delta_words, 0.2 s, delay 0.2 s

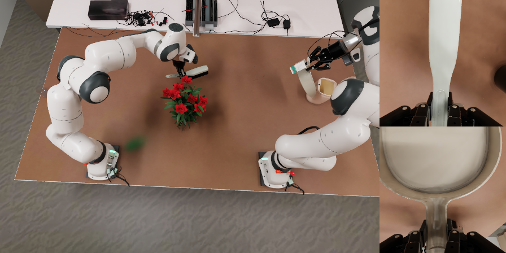R 643 898 633, -60 80 -11, 14 -3 -99, 33. L -48 1061 676, 3 100 -9, 39 -10 -92, 22. Camera 1227, 1 95 31, 100 -1 0

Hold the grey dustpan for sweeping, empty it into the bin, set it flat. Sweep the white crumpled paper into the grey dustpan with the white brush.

R left 55 down 52 near 23 tipaway 5 ccw 21 tipright 11 close 33 L right 0 tipaway 0 close 22
